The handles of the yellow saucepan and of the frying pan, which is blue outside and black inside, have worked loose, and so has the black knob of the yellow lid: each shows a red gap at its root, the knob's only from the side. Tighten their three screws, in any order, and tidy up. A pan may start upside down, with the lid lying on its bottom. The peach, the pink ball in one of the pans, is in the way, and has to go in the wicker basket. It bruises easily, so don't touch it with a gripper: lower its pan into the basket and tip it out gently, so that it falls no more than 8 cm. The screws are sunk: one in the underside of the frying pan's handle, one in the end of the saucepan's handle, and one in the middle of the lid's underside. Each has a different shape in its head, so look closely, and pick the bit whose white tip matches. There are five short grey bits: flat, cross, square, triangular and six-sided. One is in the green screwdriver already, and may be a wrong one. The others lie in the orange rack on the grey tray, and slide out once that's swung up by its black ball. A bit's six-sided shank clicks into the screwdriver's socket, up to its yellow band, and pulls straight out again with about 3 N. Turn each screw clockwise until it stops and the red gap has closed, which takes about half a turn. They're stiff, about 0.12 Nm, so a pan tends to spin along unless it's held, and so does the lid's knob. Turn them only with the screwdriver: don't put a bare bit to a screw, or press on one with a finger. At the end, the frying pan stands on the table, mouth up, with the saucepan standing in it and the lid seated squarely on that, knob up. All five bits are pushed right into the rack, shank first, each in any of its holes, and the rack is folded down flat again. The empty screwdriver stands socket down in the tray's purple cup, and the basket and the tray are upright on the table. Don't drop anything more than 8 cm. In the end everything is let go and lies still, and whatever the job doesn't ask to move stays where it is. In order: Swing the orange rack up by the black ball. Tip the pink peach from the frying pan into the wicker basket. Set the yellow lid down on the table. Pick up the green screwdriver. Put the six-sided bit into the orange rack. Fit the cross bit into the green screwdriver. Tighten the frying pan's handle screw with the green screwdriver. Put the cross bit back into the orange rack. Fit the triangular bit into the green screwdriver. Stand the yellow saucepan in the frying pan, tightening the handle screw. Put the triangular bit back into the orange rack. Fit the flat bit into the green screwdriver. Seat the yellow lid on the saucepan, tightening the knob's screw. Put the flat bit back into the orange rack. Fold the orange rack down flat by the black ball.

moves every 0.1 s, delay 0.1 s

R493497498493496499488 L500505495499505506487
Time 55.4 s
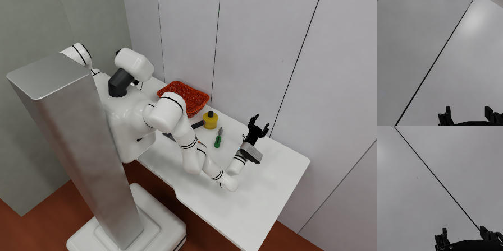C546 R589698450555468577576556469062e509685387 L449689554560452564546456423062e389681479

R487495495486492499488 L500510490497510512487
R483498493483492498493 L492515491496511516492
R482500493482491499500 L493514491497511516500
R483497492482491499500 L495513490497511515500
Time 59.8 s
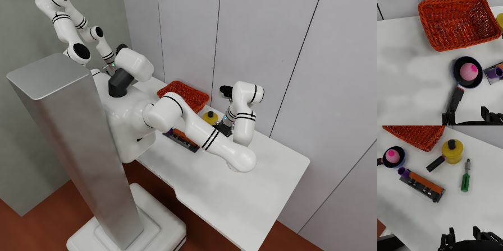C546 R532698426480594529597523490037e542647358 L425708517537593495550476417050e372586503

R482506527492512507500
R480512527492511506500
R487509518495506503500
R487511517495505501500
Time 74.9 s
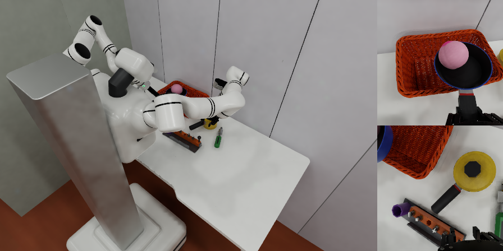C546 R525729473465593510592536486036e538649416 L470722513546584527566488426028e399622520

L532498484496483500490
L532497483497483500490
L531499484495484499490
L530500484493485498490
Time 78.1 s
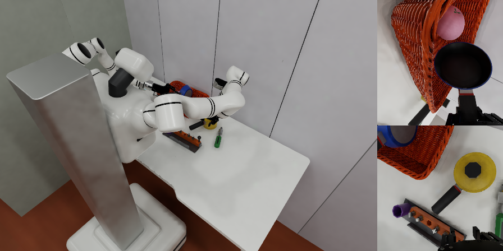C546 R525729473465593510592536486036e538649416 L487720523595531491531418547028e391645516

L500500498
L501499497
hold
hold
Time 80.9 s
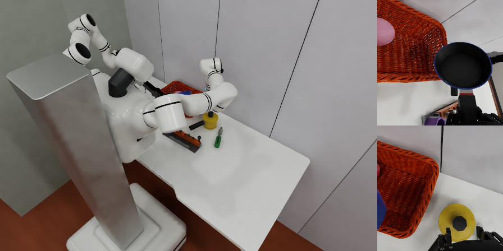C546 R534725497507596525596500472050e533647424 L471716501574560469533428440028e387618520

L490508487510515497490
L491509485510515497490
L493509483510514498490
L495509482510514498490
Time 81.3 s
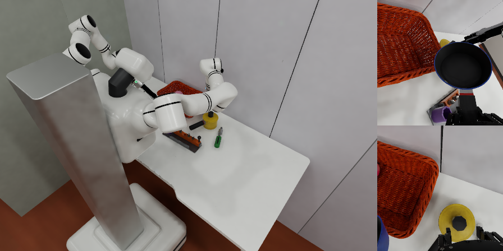C546 R534725497507597525596500472050e533647424 L468719496569562463518436425028e388619520

L500509480510515497490
L503510478510515497490
L508511474510515497490
L511512472510515497490
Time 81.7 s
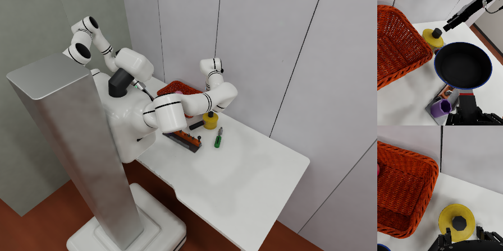C546 R534726497507597525596500472050e533647424 L468724487563565459498448415028e391622520

L514513469510515497490
L516513469509514498490
L511508479505509498490
L512508479506509498490
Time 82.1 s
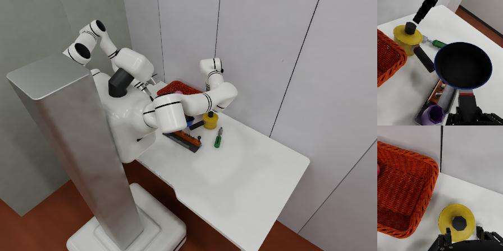C546 R534726497507597525596500472050e533647424 L474729475557569456479460411028e399626520

L513512474509512498490
L512506476506510498490
L511508478506510498490
L514512476509512497490
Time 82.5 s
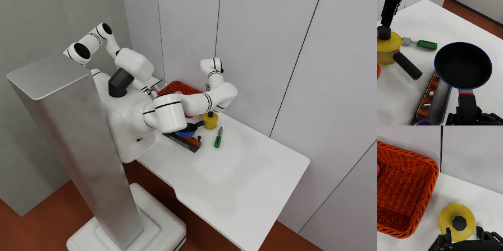C546 R534725497507597525596500472050e533647424 L478732468553572455466469411028e406629519

L511508478506509498490
L511508478506510498490
L514512475509513498490
L510508478506510498490
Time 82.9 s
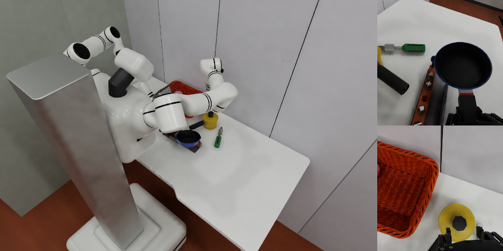C546 R534725497507597525596500472050e533647424 L483736458548575455452480415028e416632517

L511508478507510498490
L515512476509511498490
L511508478506510498490
L509510479507510498490
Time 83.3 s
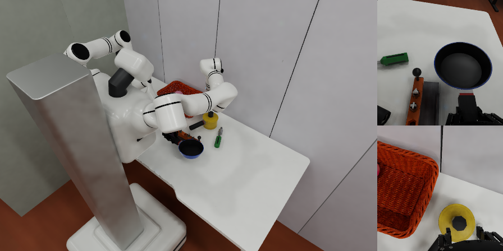C546 R534725497507597525596500472050e533647424 L488740448544579456438490422028e430634510

L513513477510512497490
L510508477506510498490
L506517485504507499490
L507529490505506499490
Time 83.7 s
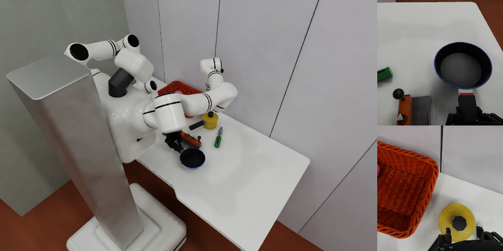C546 R534725497507597525596500472050e533647424 L492745442541581458430498429028e437636504

L503521489503504499490
L499515492
L501517500
L500512501500500500519
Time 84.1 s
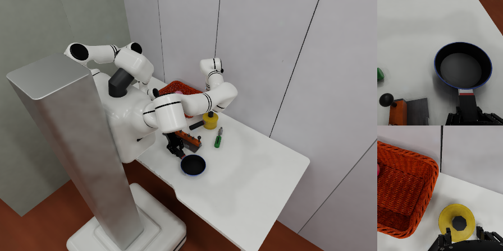C546 R534725497507597525596500472050e533647424 L493753440540582459428501431028e439641500

L498504498499500501519
L499502500500500500516
L500501502
hold
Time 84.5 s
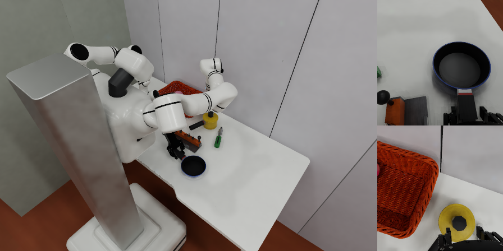C546 R534725497507597525596500472050e533647424 L492754439540582458427500431045e439643500

hold
hold
L497492505
L494486508
L494485510
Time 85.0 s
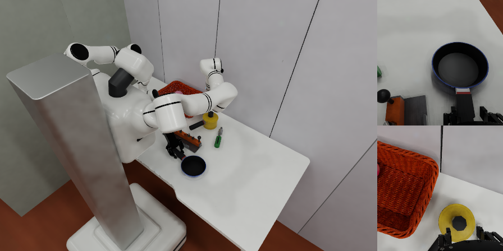C546 R534725497507597525596500472050e533647424 L491751440540582458427500431045e438642501

L498491507
L498493506
L497492505
L497492505
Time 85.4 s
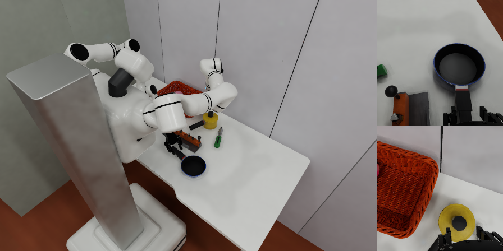C546 R534725497507597525596500472050e533647424 L489747443540582458427500431045e436637504

L498494504
L498494504
L498494504
L498494504
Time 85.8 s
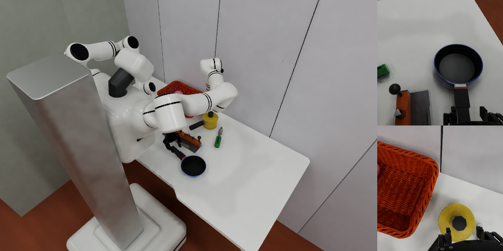C546 R534726497507597525596500472050e533647424 L488745444540582458428500431045e435635506

L498495503
L500497502
hold
hold
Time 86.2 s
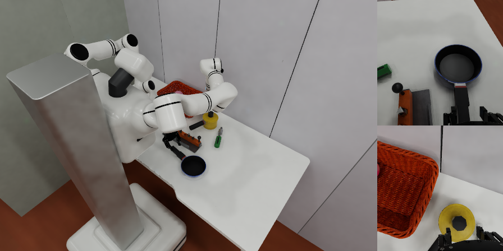C546 R534726497507597525596500472050e532648424 L488744445540582458427500431045e435634507

hold
R501515503500495500500
R503529507499490500500
R500528504499492500500
R496520506500497501500
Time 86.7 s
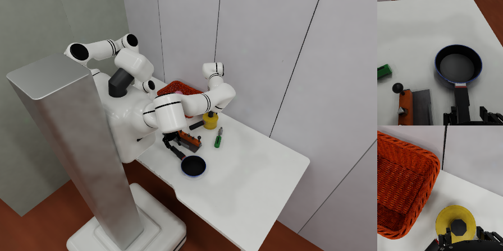C546 R535733499506597525598499481050e531649425 L488744445540582458427501431045e435634507

R497521507
R497513504500499500460
R495503503501499500460
R498500501500499500464
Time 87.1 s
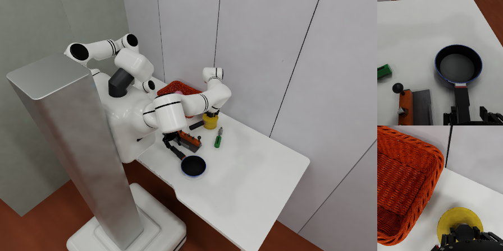C546 R535738501505597526598500482030e528651427 L488744445540582458427501431045e435634507

R500501500500500500471
R500501500500500500471
R499501500500500500471
R499478500
R499456500
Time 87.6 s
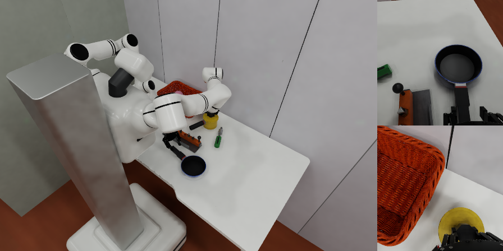C546 R534736499504597524598500482030e529650427 L488744445540582458427501431045e435634507

R503465504
R504488502
hold
hold
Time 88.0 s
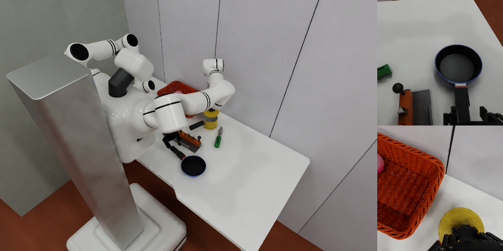C546 R535728500505597525598500482030e531646427 L488744445540582458427501431045e433635508

hold
R490489496499500506490 L498500504500498495500
R478480491497500512490 L496499509500497489500
R481480494498500510490 L492502511499496491500
R481480493498500510490 L494501512499495491500
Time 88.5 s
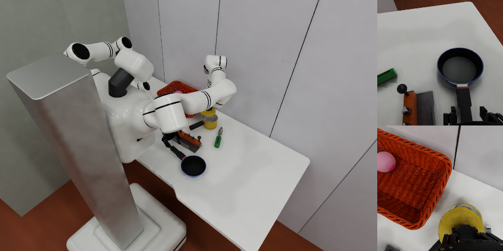C546 R528722498493597523598511481030e532644426 L487743447550576459430508429045e421643511

R478477490497500512490 L495500511499495488500
R482480493498500510490 L492502510499495491500
R481481493498500510490 L491502509499495491500
R477478491497500512490 L494499510499496488500
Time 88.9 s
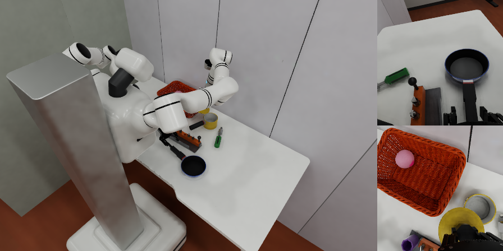C546 R520715494478596519595526480030e533641427 L486742451565566462436520426045e400655510

R481481493498499510490 L491503509499496491500
R481480493498499510490 L492502509499496491500
R476477490497500512490 L493500508499496488500
R480480493498500510490 L492503506498496491500
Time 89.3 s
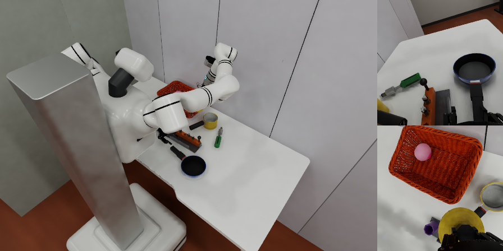C546 R510706490462591515589540480030e534639427 L484742456577554466444531423045e381665500

R481481492498500510490 L492502504497496491500
R477478491497500512490 L495498507499496488500
R480481493497500511490 L492502503498496491500
R480481493498500510490 L495499503497496491500
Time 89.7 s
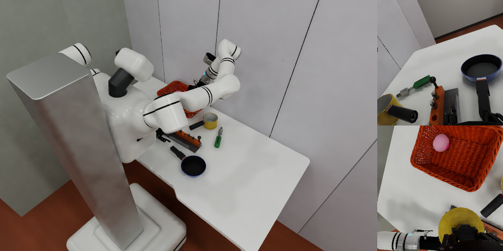C546 R502698486449585511582553478030e534638427 L482742460585542469453537420045e370673484

R479479492498500511490 L496498506498496489500
R481481491498500510490 L496499504498496490500
R490490495498500506490 L499498500498498495500
R491492496499499505490 L500497501498499495500
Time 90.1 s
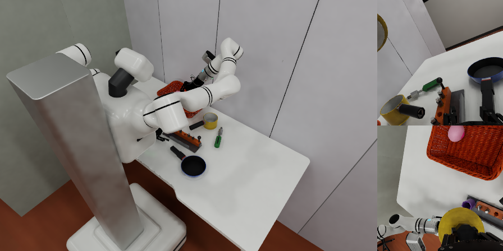C546 R495692483438578509575562476030e534638427 L480742462591531473461542418045e370677474

R489490496499500505490 L499498504499498494500
R488490497499500505490 L499499502499498495500
R491493497499500505490 L499498500499499496500
R492494497499500504490 L499499501499499497500
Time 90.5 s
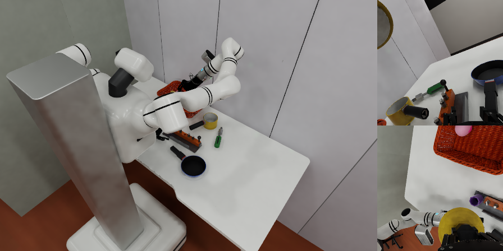C546 R492688482433574508571566475030e534638427 L479741464594524474466544417045e372679472

R493495497499500504490 L500500501499499497500
R494495498499500503490 L500500501
R494495498499500503490 L500499501500499497500
R493495498500500503490 L500499502500499497500
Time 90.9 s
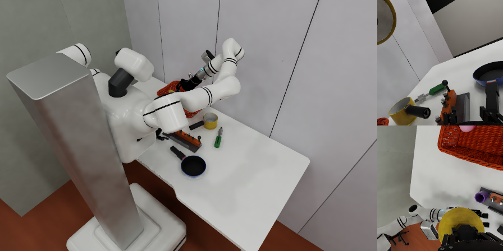C546 R489686481430571507568569474030e534639427 L479741465595520476469545416045e374680471

R495496498
R497499499 L501498500
hold
hold
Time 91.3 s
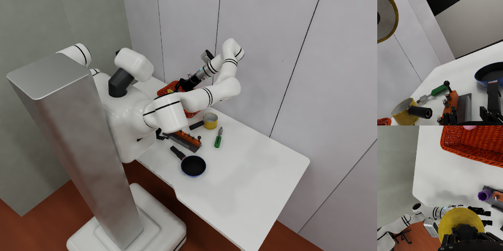C546 R488685480430571507567569474030e535640426 L479740465595519476469545416045e375680471

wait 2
R508509492502497497490
R517519485504494493490
R523526481504494491490
R515516488503497494490
R516516488503497494490
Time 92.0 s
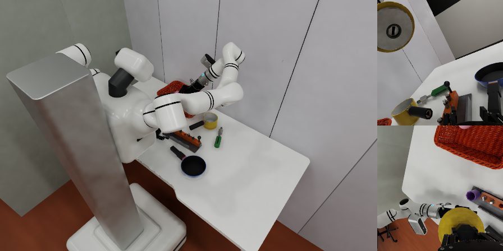C546 R494693475436577506575564484030e537643421 L479740465595519476469545416045e375680471

R520521485504495492490
R524526481504495491490
R516516488503497494490
R516516487503497494490
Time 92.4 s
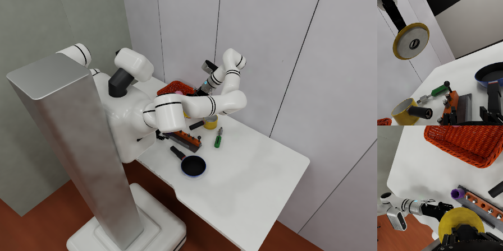C546 R501701469444582506582557492030e540647415 L479740465595519476469545416045e375680471

R520520484505494492490
R524525480504494491490e509507475
R516516488503497494490
R516515488503497494490
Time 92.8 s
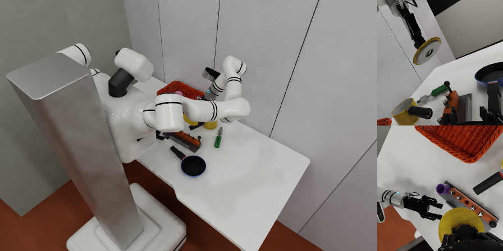C546 R508708463452587507587548503030e542650407 L479740465595519476469545416045e375680470

R520521485505495492490
R524526480504495490490
R516516486502497494490
R515516487503497494490
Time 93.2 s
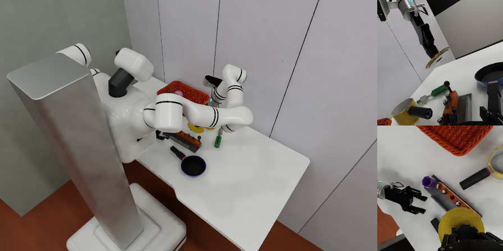C546 R515716457460591509591539511030e543653399 L479741465595519476469545416045e375680470

R520521485505495492490
R524525479504495491490
R516516486502497494490
R515516486503497494490
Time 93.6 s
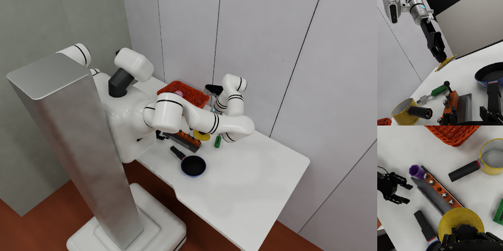C546 R522724451469594512594528520030e543656389 L479741465595519476469545416045e375680470

R520520485505494491490
R524526478504495490490
R515516486503497494490
R515516485502497495490
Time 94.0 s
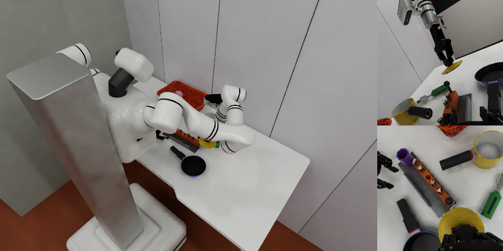C546 R529732445478596517594517528030e542659380 L479741465595519476469545416045e375680470

R520520485504495492490
R524525478504495490490
R515516485503497494490
R510520488501498496490
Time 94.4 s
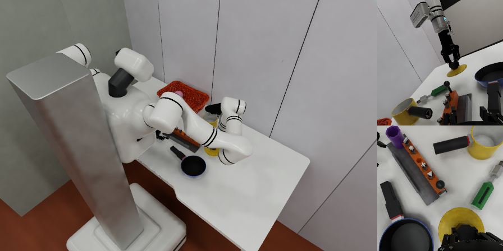C546 R536739439487597521593505536030e539662371 L479741465595519476469545416045e375680470

R510528492502497496490
R508528491501499497490e486514491
R504522495e488513497
R500521499
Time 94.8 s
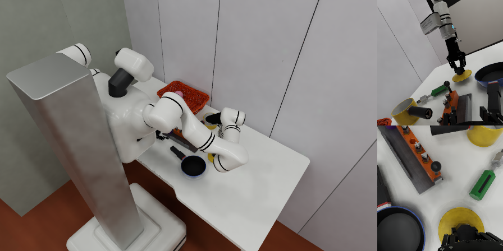C546 R539749437490597524592500538030e535665367 L479741465595519476469545416045e375680470

R499513499500500500521
R499504500500500500521
R500501500500499500517
hold
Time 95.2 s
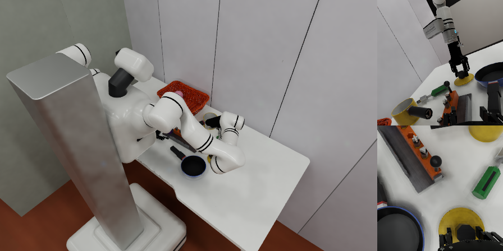C546 R538752437490597524592500539050e533666367 L479741465595519476469545416045e375680470

hold
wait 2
R503478496500501500500
R505456493
R508450504499507500500
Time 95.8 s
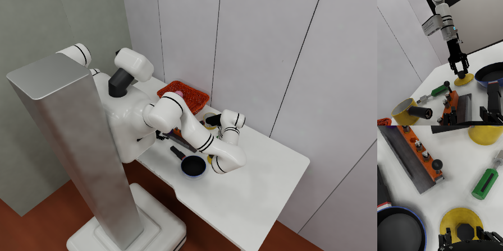C546 R539743436490596524593500538050e536664368 L479741465595519476469545416045e375680470

R506454515498513501500
R504465529499514500500
R504478531499516500500e507501535
R501489521500509500500e501504523
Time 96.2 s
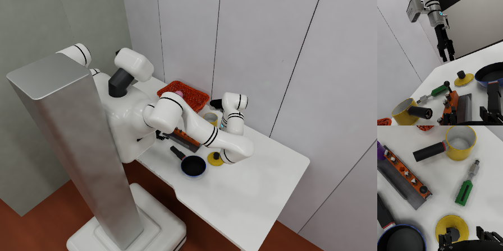C546 R541729445494597523599503514050e540660374 L479741465595519476469545416045e375680470

R500498521500509500500
R503503527499516500500
R503509534500516499500
R502514531501514498500
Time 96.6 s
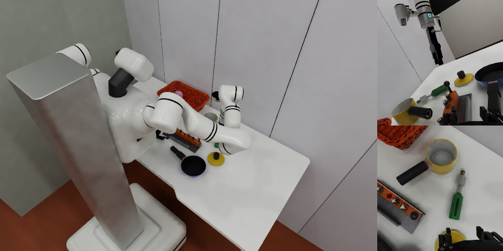C546 R543731455499597524600502494050e540662384 L479741465595519476469545416045e375680470

R500512522501509499500
R500513515501506500500
R502515511501506499500
R500514509500505499500
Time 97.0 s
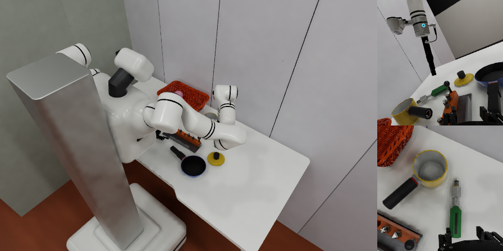C546 R544737463504597525598500481050e537665391 L479741465595519476469545416045e375680470

R499511508500504500500
R500508507
R500507506500502500500
R501506505500502499500
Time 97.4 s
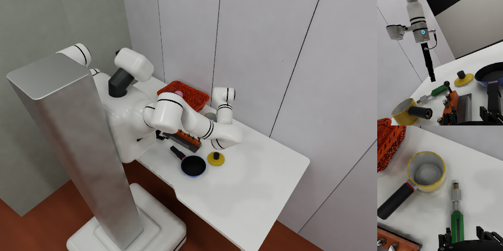C546 R544740465505597524597500477050e535667393 L479741465595519476469545416045e375680470

R500506505501502499500
R500506504501502500500
R500507503500502500500
R500504501
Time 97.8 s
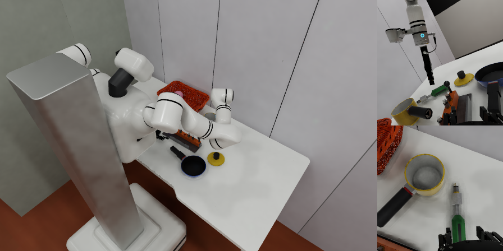C546 R544743467507597525597500475050e534668394 L479741465595519476469545416045e375680470

hold
hold
hold
R501514504
R502529507
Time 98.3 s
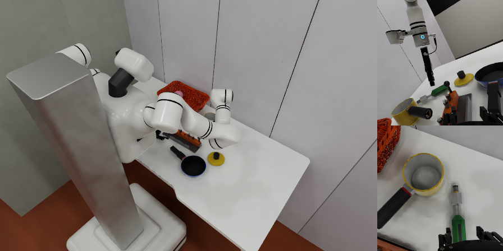C546 R545745468507597525597499474050e533669395 L479741465595519476469545416045e375680470

R500527505500501501500
R499520506
R500520507
R499512504500499500460
